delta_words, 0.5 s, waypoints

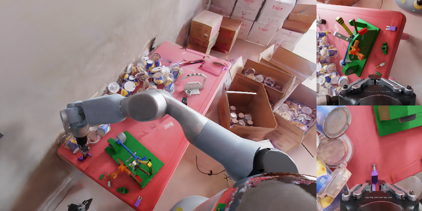R -371 880 339, -15 96 -25, 56 -13 -82, 14. L -238 707 114, 16 76 62, -19 65 -74, 0. Camera 906, 0 80 60, 100 0 0

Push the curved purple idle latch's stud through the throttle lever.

R left 1 up 8 near 1 tipaway 0 close 14 L right 0 tipaway 0
